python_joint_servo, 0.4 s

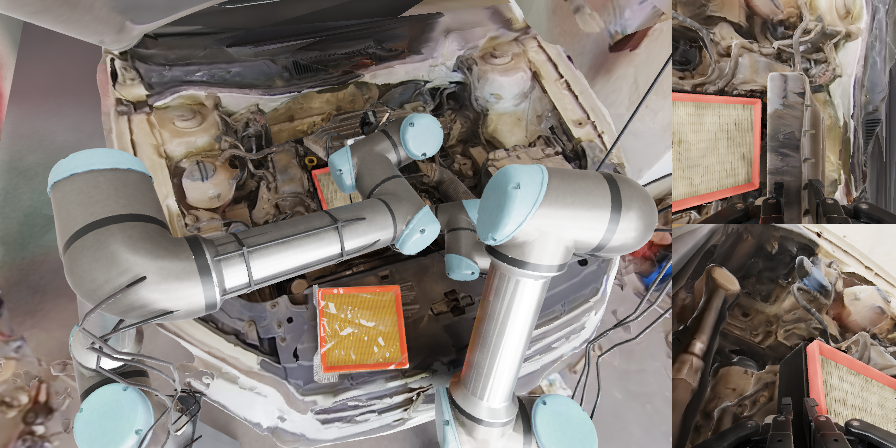R joints 85 -56 127 -171 -34 53, 523 -77 35, 18 82 -55, 72 26 64, 13. L joints 29 -66 82 -114 -46 13, 609 -49 291, 66 25 -71, 67 24 70, 23. Camera -86 24 983, 55 -1 -84, 1 -100 2
right.servo_j([1.479, -0.983, 2.213, -2.991, -0.588, 0.933])
right.gripper.move(0.013)
left.servo_j([0.514, -1.160, 1.422, -1.986, -0.804, 0.226])
left.gripper.move(0.023)

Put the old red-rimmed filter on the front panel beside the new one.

right.servo_j([1.483, -0.975, 2.199, -2.991, -0.589, 0.940])
left.gripper.move(0.000)
